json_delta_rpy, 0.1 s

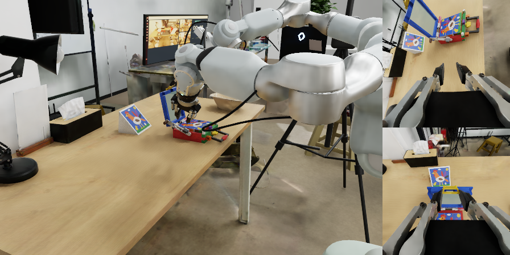R 734 -43 210, 74 -1 -68, -2 -100 0, 41. L 583 189 141, 39 -55 -74, -92 -15 -37, 29. Camera 121 1120 484, 40 -86 -33, -91 -42 0

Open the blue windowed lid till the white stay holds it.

{"right": {"position": {"x": 0.7, "y": -0.1, "z": -0.3}, "grip": 0.33}, "left": {"grip": 0.30}}
